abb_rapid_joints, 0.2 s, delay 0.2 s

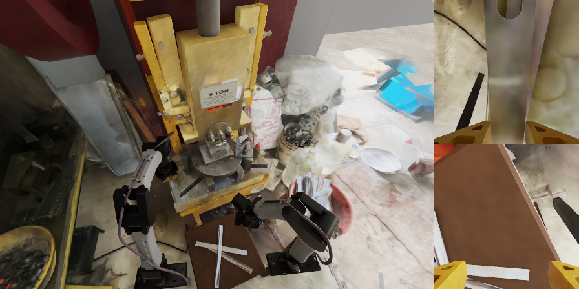R joints 41 96 36 -24 0 54, 185 -112 671, 7 7 -100, -22 -97 -8, 54. L joints -4 115 102 -76 1 -26, 390 244 838, 4 -2 -100, 36 -93 3, 21. Camera -64 29 1603, 64 -4 -77, -9 -100 -3
T_ROB_R: MoveAbsJ [40.8,96.4,36.1,-24.3,0.4,53.8], vmax, fine, tool0;
T_ROB_R: g_MoveTo 54.3;
T_ROB_L: MoveAbsJ [-4.5,114.5,102.2,-75.7,1.1,-25.5], vmax, fine, tool0;
T_ROB_L: g_MoveTo 20.8;

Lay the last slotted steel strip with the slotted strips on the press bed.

T_ROB_R: MoveAbsJ [54.5,98.1,40.6,-21.8,0.1,68.0], vmax, fine, tool0;
T_ROB_L: MoveAbsJ [-3.2,131.0,124.1,-83.9,0.6,-18.3], vmax, fine, tool0;
T_ROB_L: g_MoveTo 0.0;
